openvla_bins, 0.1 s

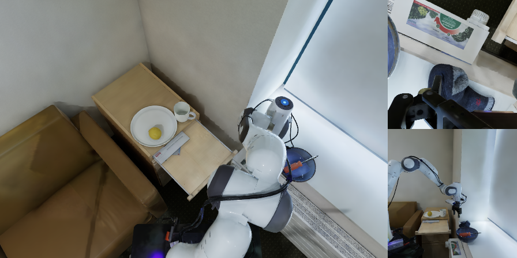R 330 52 1232, -2 43 90, -92 -36 15, 89. Camera 1290, 2 -44 -90

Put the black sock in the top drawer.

132 127 127 128 128 131 255
